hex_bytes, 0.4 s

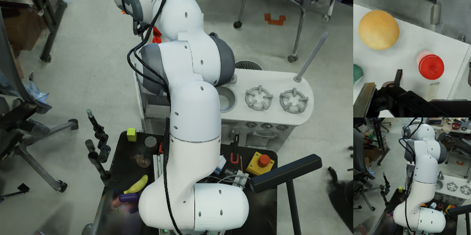R -81 1022 860, 3 99 -16, -97 -2 -25, 88. Camera 1106, 0 89 46, 100 0 0

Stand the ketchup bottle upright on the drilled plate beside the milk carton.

7FD80185A80080080000C
